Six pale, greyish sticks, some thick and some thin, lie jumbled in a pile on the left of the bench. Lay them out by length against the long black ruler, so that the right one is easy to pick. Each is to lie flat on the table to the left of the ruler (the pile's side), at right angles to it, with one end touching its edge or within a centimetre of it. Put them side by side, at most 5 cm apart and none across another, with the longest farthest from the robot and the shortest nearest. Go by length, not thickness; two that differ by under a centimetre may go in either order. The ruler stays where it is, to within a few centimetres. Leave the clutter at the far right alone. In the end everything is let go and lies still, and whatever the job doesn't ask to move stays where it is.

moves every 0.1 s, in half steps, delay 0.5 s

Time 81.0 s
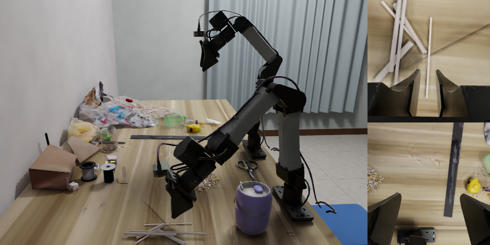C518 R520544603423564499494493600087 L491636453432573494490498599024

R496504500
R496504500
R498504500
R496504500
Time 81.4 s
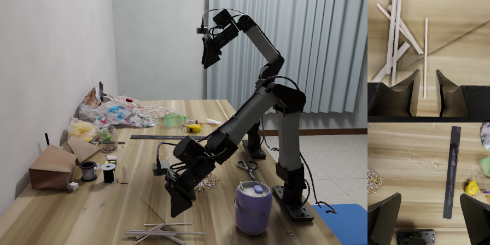C518 R522541603421561500494493600087 L491636455432573495493500600024

R498504502
R498504502
R498504500
R498504500
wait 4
L494512496
L491522491
L489528489
L485522485
L483508483497500508500
L481502485495500510500
L481504487496500508500
L483510487496500506500
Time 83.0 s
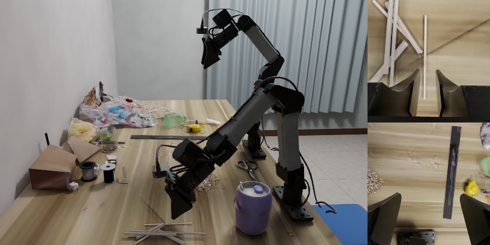C518 R522541603421561500494493600087 L491639455433574496493499600024

L485514487496500506500
L485510487496500506500
L485502485496500508500
L489500487498500506500
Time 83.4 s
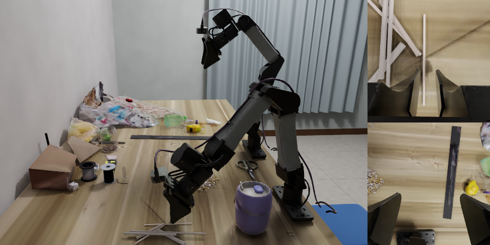C518 R522541603421561500494493600087 L490642455433574497494498600024

L493500488
L495500490
L495500490
L495500492
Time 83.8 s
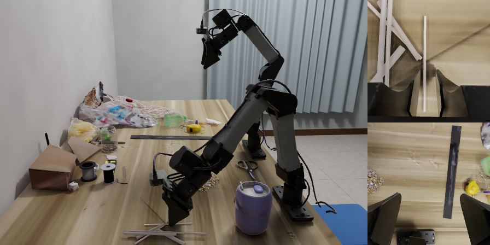C518 R522542603421562500494493600087 L489644454433574497494499600024

L495500492
L499500492
L501500492
L500502494
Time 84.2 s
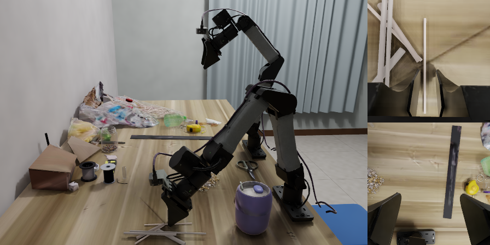C518 R522542603421562500494493600087 L488644454432574497494499600024

L500502496
hold
hold
hold
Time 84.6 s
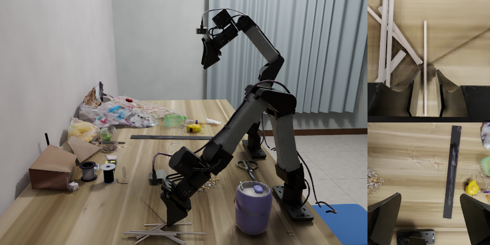C518 R522542603421562500494493600087 L488644454431573497495499600023

L502502500500498498476
L502502498500498498476
L502502498498498498489
hold
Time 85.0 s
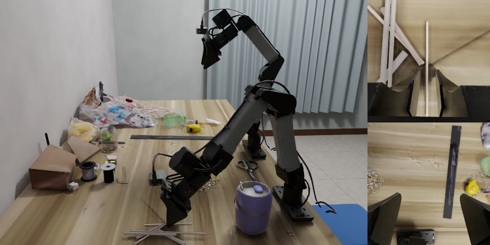C518 R522542603421562500494493600087 L487644454431572497495499600023

L504502498
hold
L504460498
L502420498
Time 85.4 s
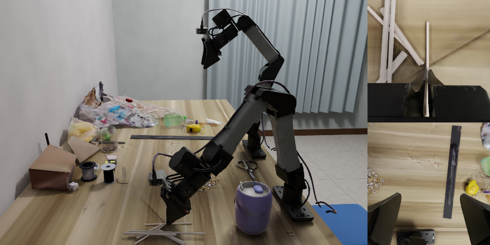C518 R522542603421562500494493600087 L487644454431572497495499600002

L502420500
L502428500
L508454503
L514476505
L510476505
L506474502
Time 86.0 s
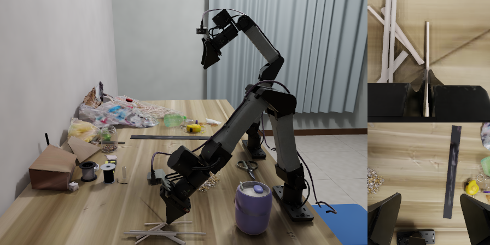C518 R522542603421562500494493600087 L487642453432574497495499600002

L502474502
L500478502
L498488502
hold
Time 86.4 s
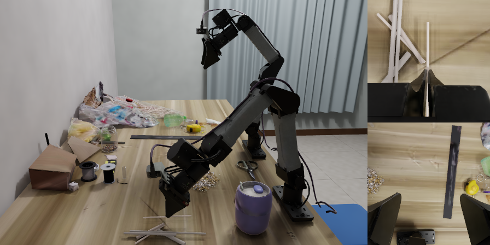C518 R522542603421562500494493600087 L487637453432574497494499600002

hold
hold
L492500507500502502498
L476498531500512500498
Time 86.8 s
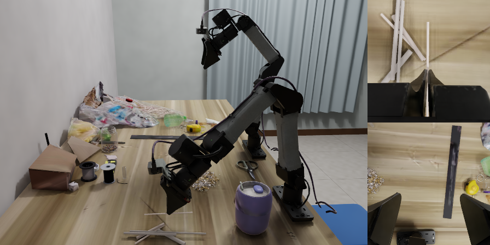C518 R522542603421562500494493600087 L488634453432573496494500600002

L454494569500526500498
L428492620500542500498
L417506671502558496498
L424526716503570488498
L440534757503582486498
L463536794503590486498
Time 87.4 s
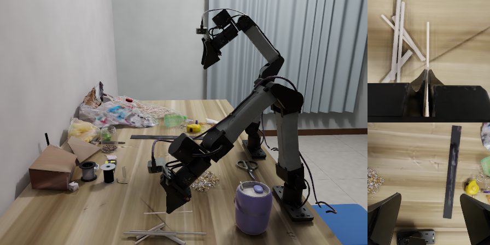C518 R522542603421562500494493600087 L486633455431572497496500600002

L491538710503566486498
L516542723503568486498
L542546749501576484498
L565546807499590486498
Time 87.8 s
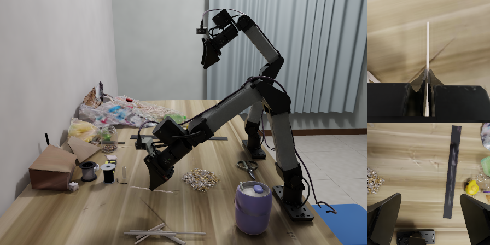C518 R522542603421562500494493600087 L471627481430570515524503597002

L573550745501574486498
L611556737499574484498
L632562719497572484498
L651558740497578488498
